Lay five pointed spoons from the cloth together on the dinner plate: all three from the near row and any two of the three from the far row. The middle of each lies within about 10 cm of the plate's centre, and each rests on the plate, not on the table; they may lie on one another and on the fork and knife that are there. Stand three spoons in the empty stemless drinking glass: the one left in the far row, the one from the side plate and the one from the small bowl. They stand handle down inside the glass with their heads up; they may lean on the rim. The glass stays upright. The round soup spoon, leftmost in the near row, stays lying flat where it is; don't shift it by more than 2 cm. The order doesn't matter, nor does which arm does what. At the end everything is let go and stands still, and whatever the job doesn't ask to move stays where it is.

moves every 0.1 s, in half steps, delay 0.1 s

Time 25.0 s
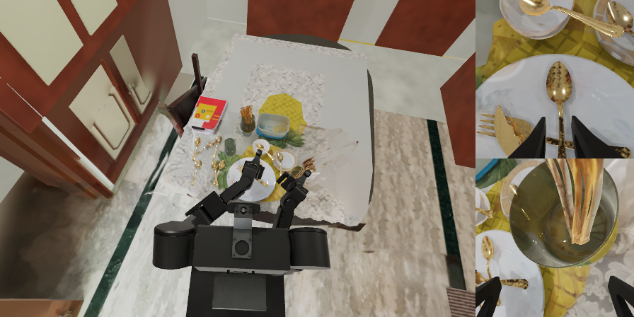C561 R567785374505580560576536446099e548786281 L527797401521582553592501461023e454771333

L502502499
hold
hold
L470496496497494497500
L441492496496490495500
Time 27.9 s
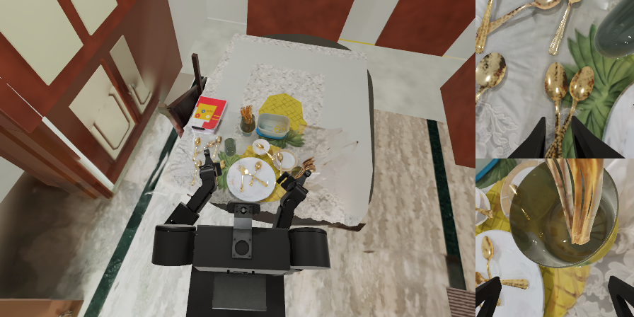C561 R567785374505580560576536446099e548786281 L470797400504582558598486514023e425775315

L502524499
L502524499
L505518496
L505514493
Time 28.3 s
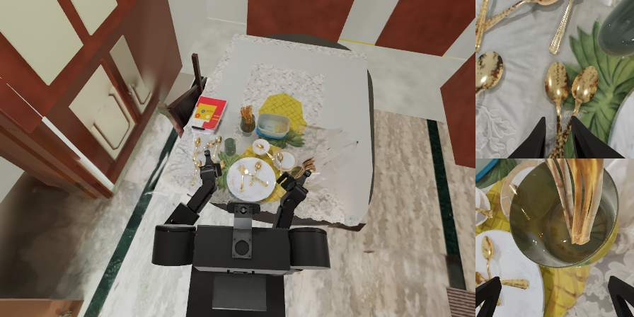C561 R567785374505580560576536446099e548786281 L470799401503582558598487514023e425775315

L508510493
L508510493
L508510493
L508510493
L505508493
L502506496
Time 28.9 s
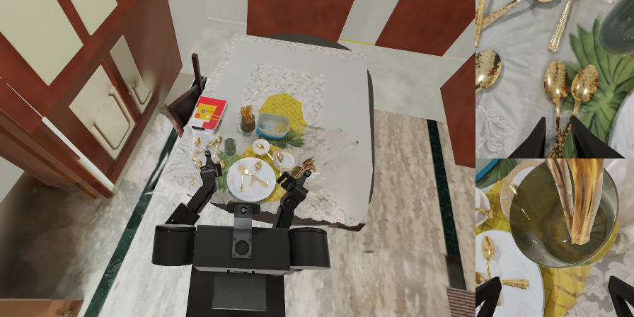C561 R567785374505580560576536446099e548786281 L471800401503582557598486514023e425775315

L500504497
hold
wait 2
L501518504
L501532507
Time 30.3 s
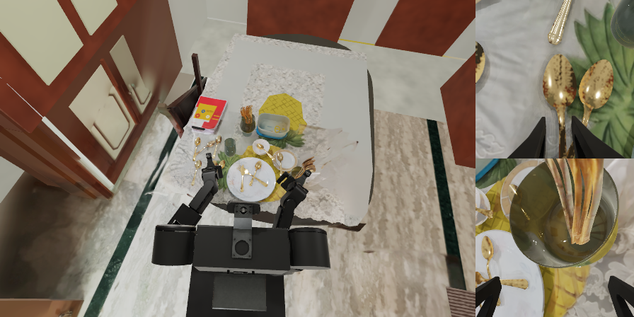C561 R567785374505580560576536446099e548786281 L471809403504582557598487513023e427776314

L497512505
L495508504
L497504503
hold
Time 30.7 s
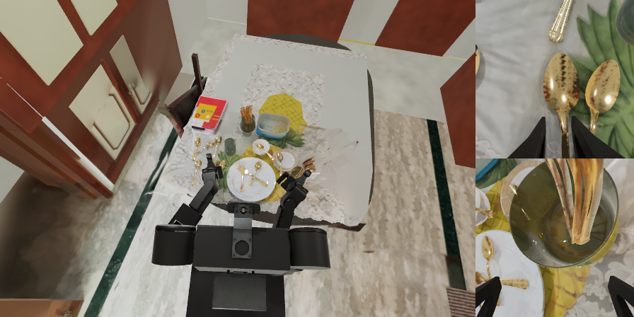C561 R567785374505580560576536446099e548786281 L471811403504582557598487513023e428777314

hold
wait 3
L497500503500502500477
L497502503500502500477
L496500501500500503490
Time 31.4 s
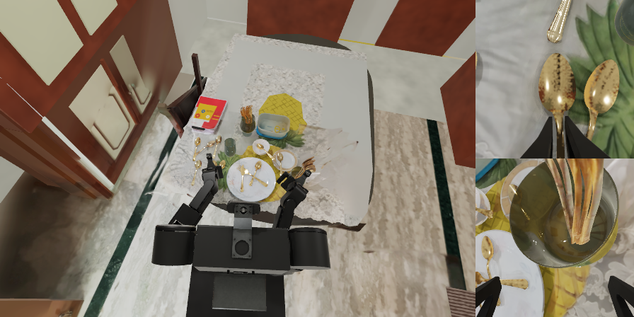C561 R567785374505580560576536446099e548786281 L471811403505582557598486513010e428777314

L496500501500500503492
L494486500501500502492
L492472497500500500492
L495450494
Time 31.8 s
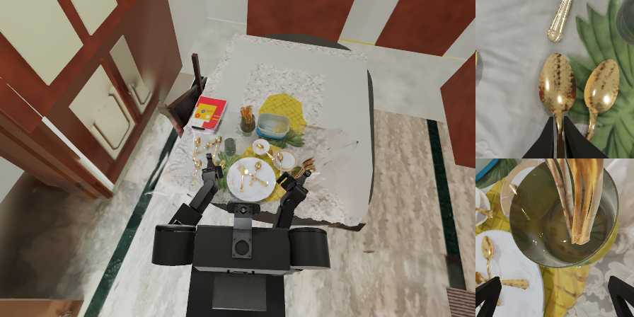C561 R567785374505580560576536446099e548786281 L471811403505583555598486513009e428776314

L493434498
L500430500507502502492
L505432503508502501492
L504450510508504501492
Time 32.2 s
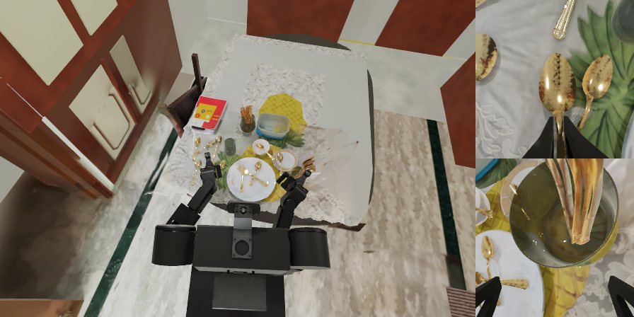C561 R567785374505580560576536446099e548786281 L470803400504585553598486515009e426775315

L501470510508504501492
L498484504
L500486503
L501488502
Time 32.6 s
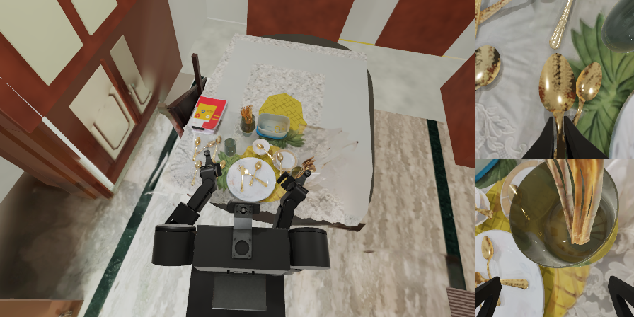C561 R567785374505580560576536446099e548786281 L470800401504584554598486514009e425775316

L500488503
L500490503
L500494503
L501496502
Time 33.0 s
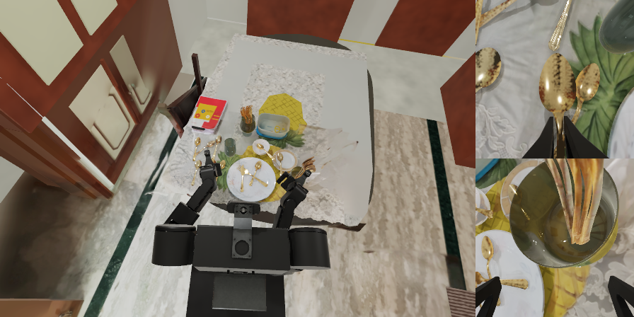C561 R567785374505580560576536446099e548786281 L470799401505583555598486513009e425775316

hold
L500496503
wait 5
L530498501500504497492
L559494501500508494492
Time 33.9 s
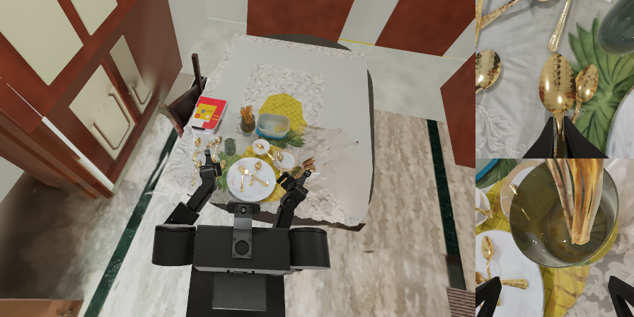C561 R567785374505580560576536446099e548786281 L471799401505583556598486512009e426775317

L582490503501512492492
L593488504499514490492
L586490502501514492492
L554498501499508496492
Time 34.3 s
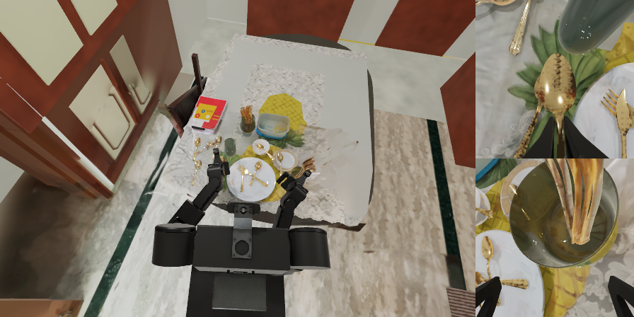C561 R567785374505580560576536446099e548786281 L486795402513581557598481503009e432775320

L557502498497508497492
L568500502497512497492
L586494505499516496492
L564496503499510496492
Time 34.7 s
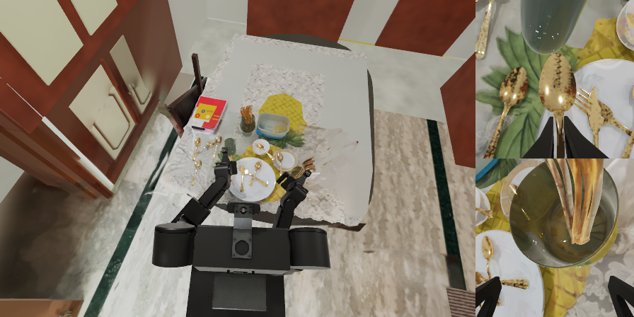C561 R567785374505580560576536446099e548786281 L495794403518581556598480497009e437775323

L558506503498510501492
L568516505497512503492
L586516508497516503492
L562510504498510501492
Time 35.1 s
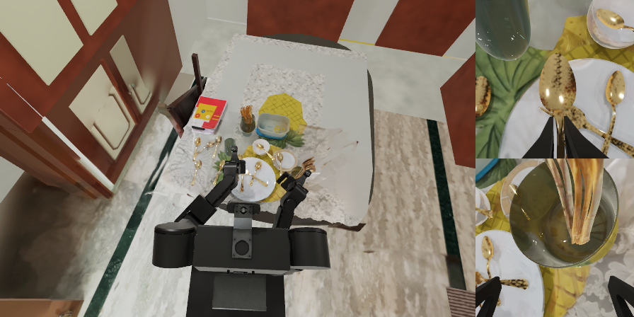C561 R567785374505580560576536446099e548786281 L507794404522581555598481489009e443774327

L549524505495510504492
L556540507495512507492
L556540507495510507492
L550542499494508502492
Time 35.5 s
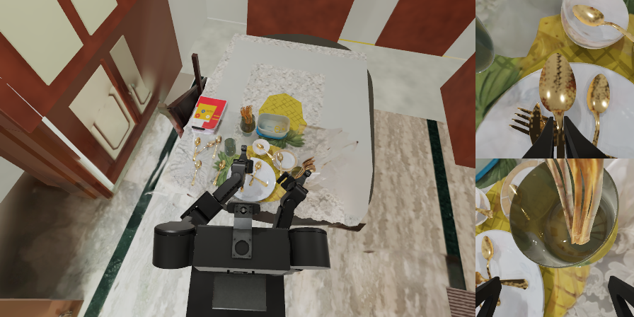C561 R567785374505580560576536446099e548786281 L518798407522581554597486481009e450772331

L531550499494506502492
L513552497493502504492
L512540492494500500492
L515522493496500498516
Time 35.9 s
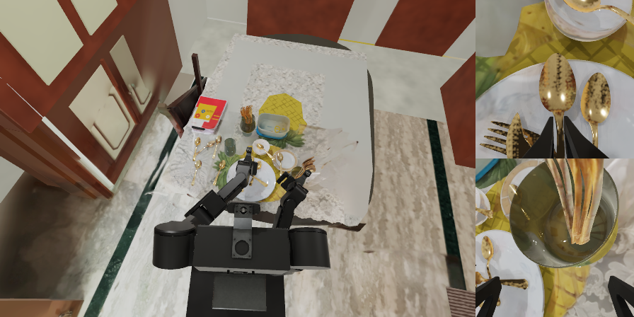C561 R567785374505580560576536446099e548786281 L520805408521582553597488479009e454772332

L515516490495502497516e501494507
L512508490495502497514e496494511
L505500493
L495488497
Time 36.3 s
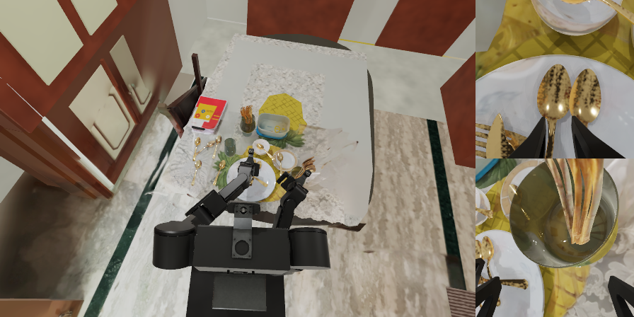C561 R567785374505580560576536446099e548786281 L522806407523582552597487478024e454771333

L495480491
L502462493
L502454496
L502452499
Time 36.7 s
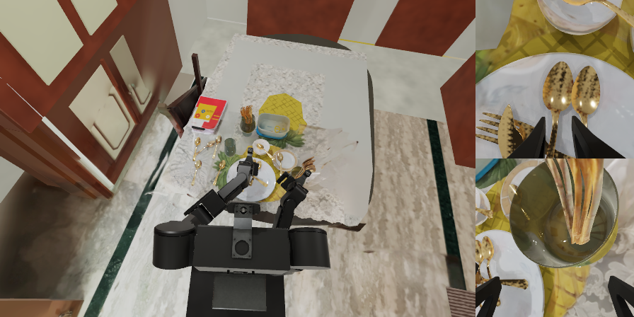C561 R567785374505580560576536446099e548786281 L521802405523584550597486479024e453771334

L503456500e490484522
L503474500e493488517
L503490500
L502504493
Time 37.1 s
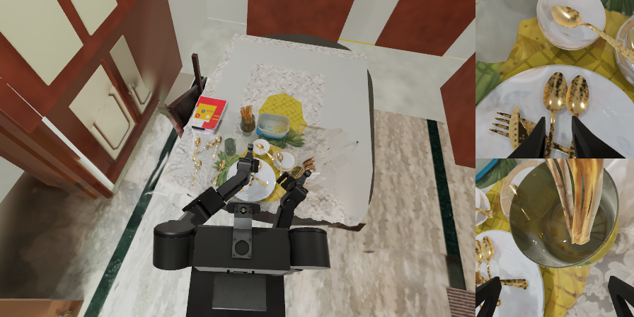C561 R567785374505580560576536446099e548786281 L521794407523582552597487478024e451768337

L502508493
L502508493
L503506495
L502504496
hold
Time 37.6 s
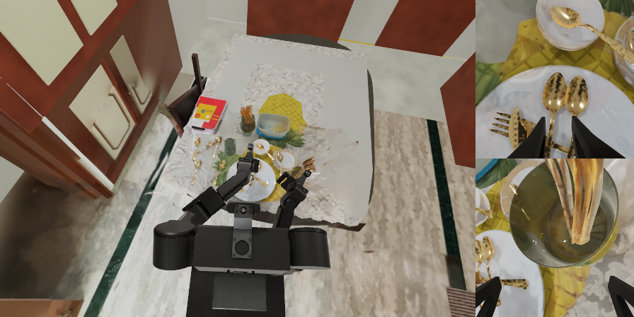C561 R567785374505580560576536446099e548786281 L521795406523582552597487478024e449769337

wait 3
L474500494
L445498489500502497500
L420496487
L414494490504498499500
L424486489506500498500
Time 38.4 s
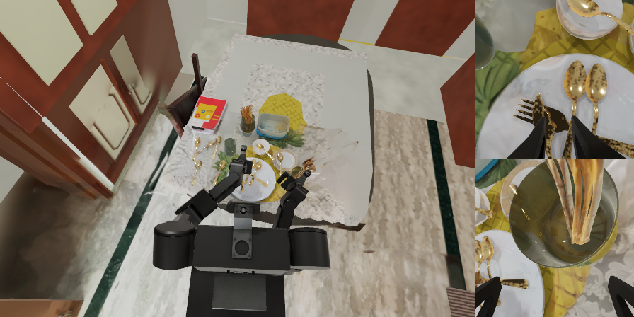C561 R567785374505580560576536446099e548786281 L511795404524583551596486477024e441769334

L429486488507502499505
L423490490507502502505
L420492490505500503500
L448492495
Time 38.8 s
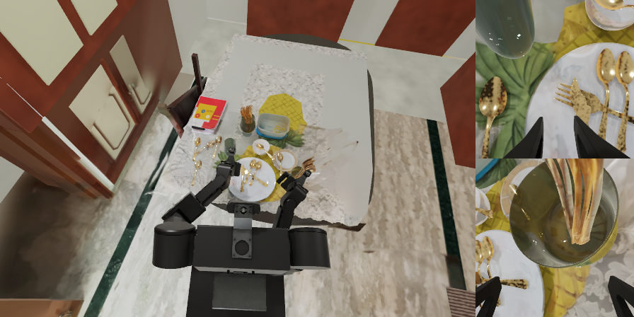C561 R567785374505580560576536446099e548786281 L497794401524581553596488476028e428769329

L451496495505504506500
L447500493506508510500
L431504494505504512500e448492471
L448506495502502509500e466496476
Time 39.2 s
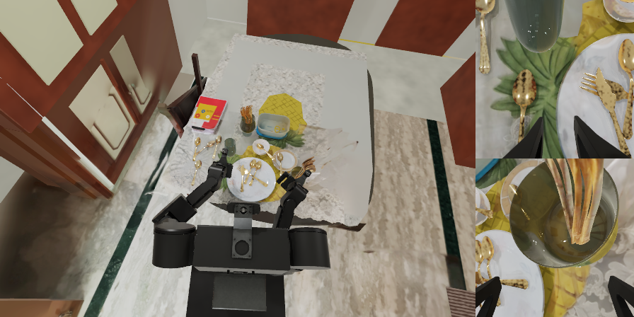C561 R567785374505580560576536446099e548786281 L486794400522581555596493472028e419768325

L466504498504502507500
L472502501505506509500
L462506501504506510500
L466508500501504510500
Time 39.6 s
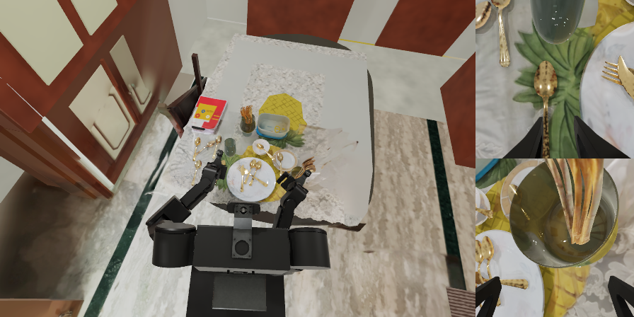C561 R567785374505580560576536446099e548786281 L478796400519581555595500469028e413766322

L486512502
L498514504
L501516504
L500520503
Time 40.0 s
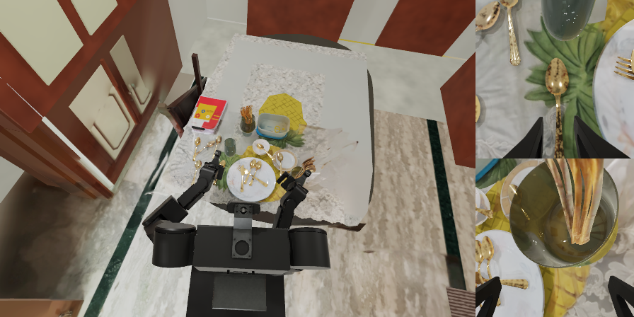C561 R567785374505580560576536446099e548786281 L476797400518581556595502468028e411765322

L500522503
L504522502
L504516499
L507510496
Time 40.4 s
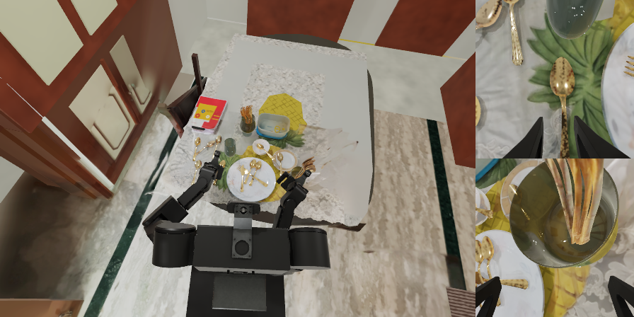C561 R567785374505580560576536446099e548786281 L475799401517581556595503468028e411766322

L507506496
L507506496
L509506498
L506504498
hold
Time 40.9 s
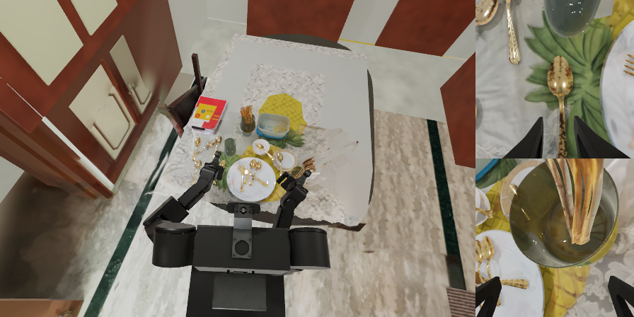C561 R567785374505580560576536446099e548786281 L476800401517581556595502468028e412766322

hold
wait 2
L504518505
L507532508
L508540506
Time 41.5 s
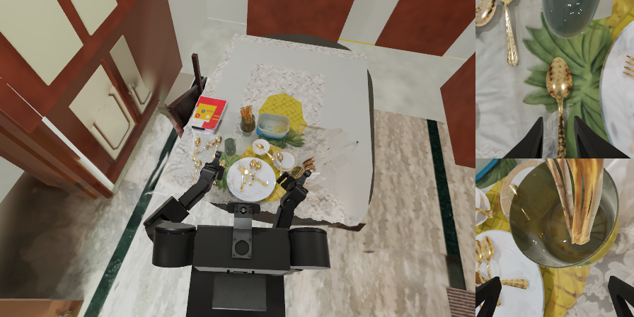C561 R567785374505580560576536446099e548786281 L477801402517581556595502468028e412766322

L505534503
L502524506
L501514502
L501512502
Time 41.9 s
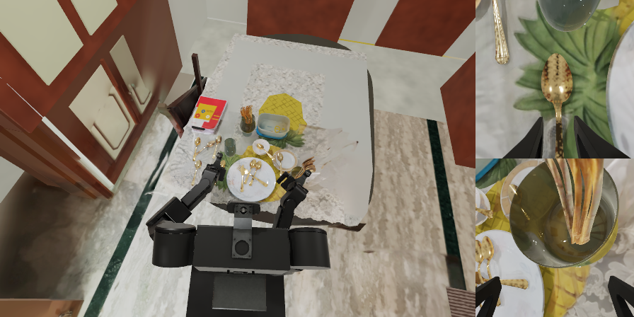C561 R567785374505580560576536446099e548786281 L478807403517581556595502468028e415767322

L503512503
L503516503
L503512503500498500500
L503510503
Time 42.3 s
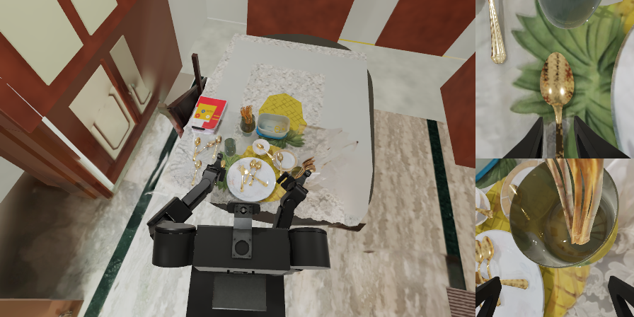C561 R567785374505580560576536446099e548786281 L478809403517581556595502468028e416768322

L503512503
L500508503
L497504500
hold
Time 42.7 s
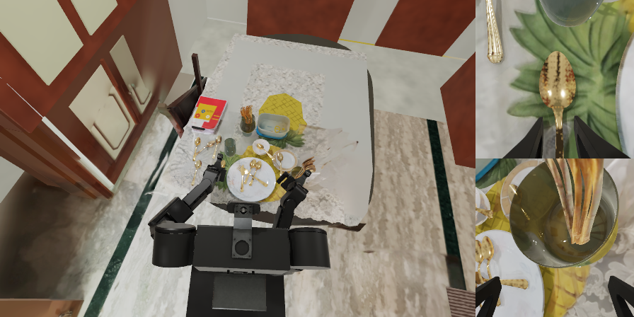C561 R567785374505580560576536446099e548786281 L478811404517581556595502469028e416768322

hold
L500500500500500500472
L501502502500500500472
L501502502500500500486
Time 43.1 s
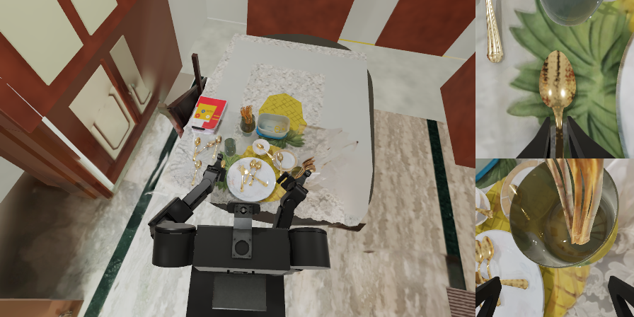C561 R567785374505580560576536446099e548786281 L478811404517581556595502469012e416768322

L500502500500500500492
L494488500500500500492
L490474498500500500492
L489454496
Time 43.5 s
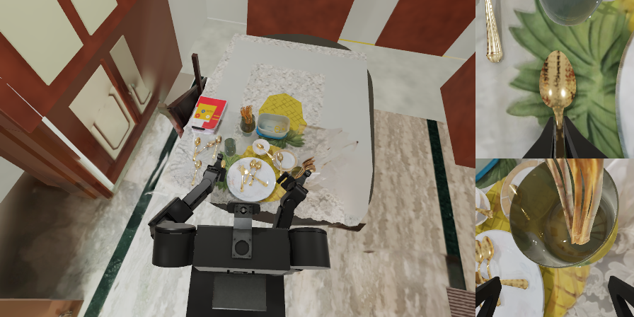C561 R567785374505580560576536446099e548786281 L479811403517582555595502468009e416768322

L490436498
L491432502
L494434505507500499492
L491452511507498499492
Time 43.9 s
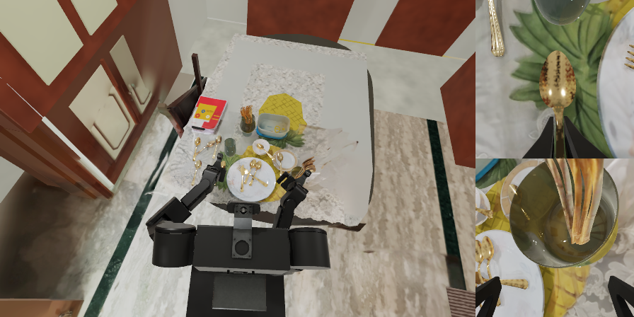C561 R567785374505580560576536446099e548786281 L479804399518584552595500468009e414767322

L489464518508498501492
L487478516505498503492
L487480516505498503492
L489480515507500502492
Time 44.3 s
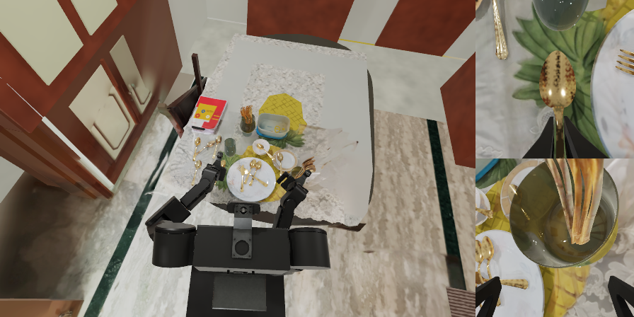C561 R567785374505580560576536446099e548786281 L479801400518583553595500468009e414767322

L491484513
L491486511
L495490507
L498494504
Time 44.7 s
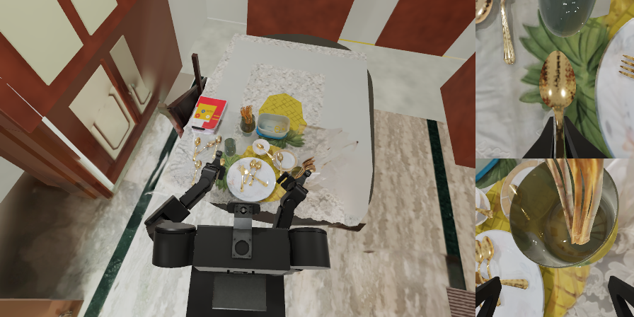C561 R567785374505580560576536446099e548786281 L478800401517582555595502468009e413766323

hold
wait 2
L526498499500504497492
L553496497500506494492
L577492494500510494492
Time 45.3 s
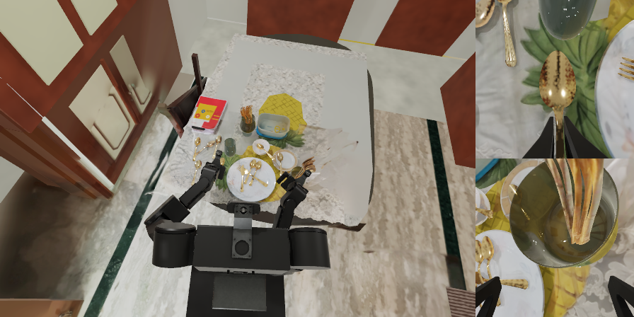C561 R567785374505580560576536446099e548786281 L479798402518581556595502467009e415766324

L597494487499514493492
L592496487499516493492
L582496487498516494492
L582498487498516494492
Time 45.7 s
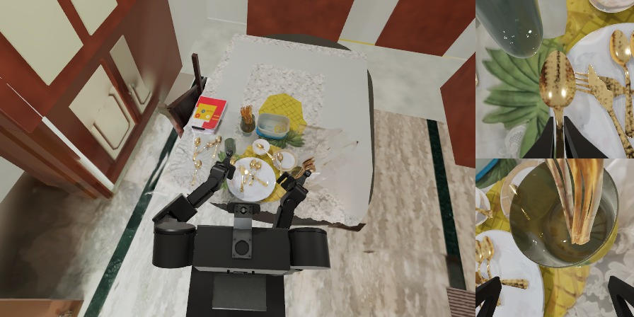C561 R567785374505580560576536446099e548786281 L493796400526580555591498460009e421768327

L588496485498516494492
L589500481497518497492
L589502481499520498492
L585504482499518498492e554508514
